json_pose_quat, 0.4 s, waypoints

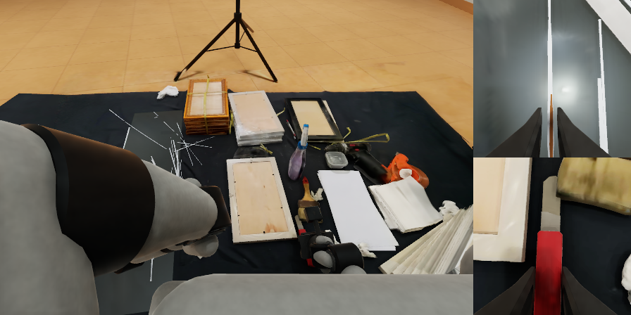R 403 -176 22, 56 7 -83, 13 -99 1, 23. L 400 372 20, 56 10 -83, 19 -98 1, 14. Base. Camera 64 60 749, 70 -1 -71, 0 -100 1
{"right": {"position": [0.403, -0.176, 0.022], "rotation": [0.015, -0.954, -0.064, -0.294], "gripper": 0.023}, "left": {"position": [0.400, 0.372, 0.020], "rotation": [0.023, -0.951, -0.094, -0.295], "gripper": 0.014}, "base": [0.000, 0.000, 0.000]}

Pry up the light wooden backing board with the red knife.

{"right": {"position": [0.406, -0.173, 0.037], "rotation": [0.019, -0.953, -0.064, -0.296], "gripper": 0.000}, "left": {"position": [0.397, 0.384, 0.034], "rotation": [0.039, -0.949, -0.096, -0.298], "gripper": 0.015}}
